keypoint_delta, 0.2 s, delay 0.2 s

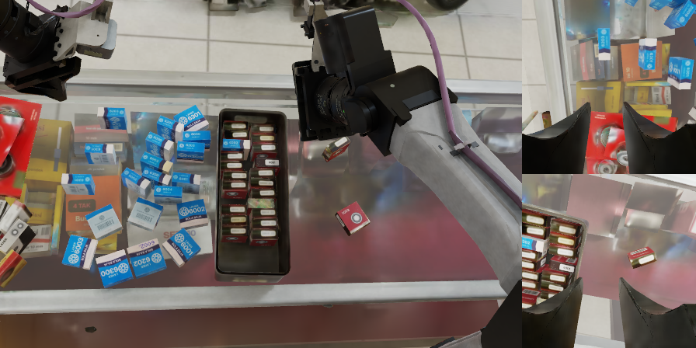R 170 721 374, -13 85 51, 97 1 23, 35. L -176 724 409, 55 83 0, 2 -1 -100, 30. Camera 853, 12 92 37, 99 -13 0

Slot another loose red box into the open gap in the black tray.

R497513524586503527586501449 L500500500500500496500500505
